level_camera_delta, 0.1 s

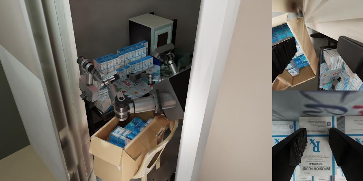R -59 1181 1989, -63 38 68, -74 -1 -68, 39. L -307 923 1220, -18 96 21, -65 -27 71, 72. Camera 1222, 0 56 83, 100 0 0

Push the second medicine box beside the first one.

R519487478500500500533 L500500500500500500499
